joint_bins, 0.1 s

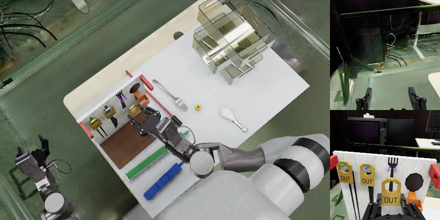R joints -10 37 -50 -122 16 5 -47, 391 -85 262, 97 18 -13, 19 -98 2, 34. L joints -2 14 10 -77 -11 3 -1, 577 246 120, 95 -13 -27, -14 -99 -3, 70. Camera 109 34 1206, 23 -20 -95, -64 -77 0

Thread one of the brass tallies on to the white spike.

127 132 128 126 130 132 130 0 128 128 128 128 128 128 128 255
